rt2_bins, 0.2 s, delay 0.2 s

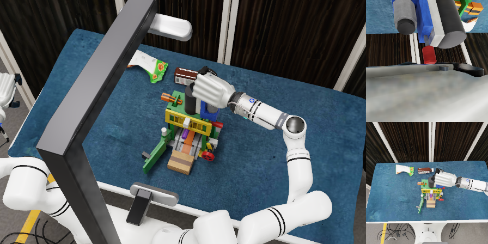R 490 -60 337, 66 25 -71, -20 97 15, 20, tips -14 82 137, -25 119 137, -27 81 80, -45 84 77, -63 89 72. L 314 493 270, 45 -10 -89, 88 20 43, 49, tips 12 70 142, 25 135 141, 30 85 81, 49 88 78, 67 93 74. Camera -295 -242 1502, 47 16 -87, 31 -95 0

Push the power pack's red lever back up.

0 126 108 144 123 125 127 187 128 128 128 128 128 128 128 128 128 128 128 128 128 128 128 128 128 128 128 128 128 123 128 128 128 128 128 128 128 128 128 128 128 128 128 128 128
